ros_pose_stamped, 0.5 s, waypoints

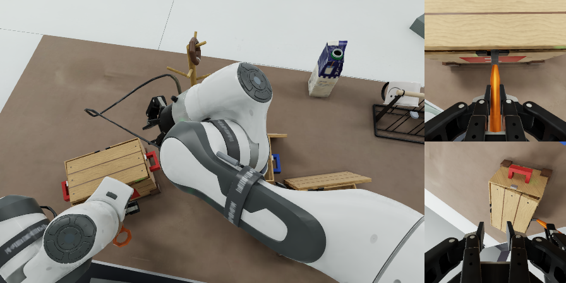R 444 209 266, 5 63 -77, -76 -47 -44, 34. L 279 279 117, 31 18 -94, 51 -86 0, 15. Camera 147 0 880, 44 9 -89, 19 -98 -1
right_pose: {position: {x: 0.4438, y: 0.2086, z: 0.2664}, orientation: {x: -0.849, y: 0.405, z: 0.121, w: 0.316}}
right_gripper: {position: 0.0339}
left_pose: {position: {x: 0.2794, y: 0.2791, z: 0.1169}, orientation: {x: -0.949, y: -0.259, z: -0.174, w: 0.046}}
left_gripper: {position: 0.0147}

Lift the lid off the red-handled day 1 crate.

right_pose: {position: {x: 0.4529, y: 0.2130, z: 0.2635}, orientation: {x: -0.848, y: 0.414, z: 0.119, w: 0.308}}
right_gripper: {position: 0.0342}
left_pose: {position: {x: 0.2766, y: 0.2850, z: 0.1717}, orientation: {x: -0.955, y: -0.270, z: -0.116, w: 0.033}}
left_gripper: {position: 0.0001}
